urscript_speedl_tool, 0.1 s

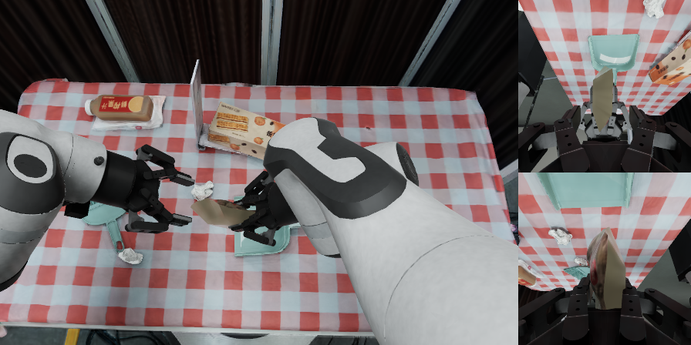R -33 703 214, -71 71 1, -1 0 -100, 28. L -121 620 217, 70 71 0, 0 0 100, 58. Camera 872, 1 92 40, 100 -1 0

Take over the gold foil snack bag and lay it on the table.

speedl(in_tool([0.014, -0.016, 0.002, 0.00, 0.00, 0.00]), a=5) # right
rq_move(172) # right
speedl(in_tool([0.003, 0.000, 0.029, -0.01, 0.02, 0.00]), a=5) # left
rq_move(81) # left
